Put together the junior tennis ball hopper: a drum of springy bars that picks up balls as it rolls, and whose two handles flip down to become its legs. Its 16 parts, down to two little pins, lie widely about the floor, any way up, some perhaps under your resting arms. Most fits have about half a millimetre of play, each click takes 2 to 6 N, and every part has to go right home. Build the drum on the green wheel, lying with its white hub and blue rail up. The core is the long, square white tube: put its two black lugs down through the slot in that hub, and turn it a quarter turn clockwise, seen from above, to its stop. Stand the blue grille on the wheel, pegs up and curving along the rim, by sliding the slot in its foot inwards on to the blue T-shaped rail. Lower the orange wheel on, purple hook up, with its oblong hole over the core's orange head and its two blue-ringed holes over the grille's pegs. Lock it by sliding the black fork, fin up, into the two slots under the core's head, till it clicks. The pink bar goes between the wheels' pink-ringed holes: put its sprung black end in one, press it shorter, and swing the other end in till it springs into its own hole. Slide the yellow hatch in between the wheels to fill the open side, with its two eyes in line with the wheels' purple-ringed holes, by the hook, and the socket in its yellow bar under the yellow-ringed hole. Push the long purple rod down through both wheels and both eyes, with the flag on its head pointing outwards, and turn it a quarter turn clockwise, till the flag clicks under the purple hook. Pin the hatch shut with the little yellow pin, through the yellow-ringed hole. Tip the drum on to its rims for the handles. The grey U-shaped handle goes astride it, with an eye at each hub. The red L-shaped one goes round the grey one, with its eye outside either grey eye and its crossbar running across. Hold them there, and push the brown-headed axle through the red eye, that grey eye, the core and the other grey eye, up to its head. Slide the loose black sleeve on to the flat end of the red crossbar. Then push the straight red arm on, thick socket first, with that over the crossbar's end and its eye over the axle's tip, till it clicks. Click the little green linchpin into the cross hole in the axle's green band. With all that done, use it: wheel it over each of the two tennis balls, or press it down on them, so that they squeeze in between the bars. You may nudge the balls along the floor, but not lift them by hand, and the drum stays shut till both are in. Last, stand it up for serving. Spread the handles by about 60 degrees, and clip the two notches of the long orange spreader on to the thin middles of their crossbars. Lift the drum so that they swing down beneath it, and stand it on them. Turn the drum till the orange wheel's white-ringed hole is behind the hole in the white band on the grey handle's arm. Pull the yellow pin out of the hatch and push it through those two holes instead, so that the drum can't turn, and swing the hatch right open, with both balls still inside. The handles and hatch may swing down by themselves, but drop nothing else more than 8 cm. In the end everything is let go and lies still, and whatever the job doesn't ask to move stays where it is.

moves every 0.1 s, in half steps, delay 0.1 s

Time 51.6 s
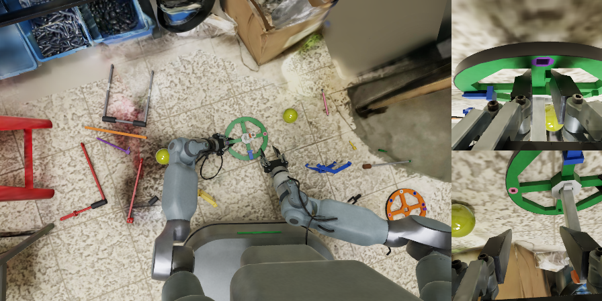C584 R567747266486573567402500479049e659660195 L535776274569570519474500597016e482680181

R589422487502490502500
R591426487502490502500
R596436484500490500500e581382462
R596440482502488500500e569372459
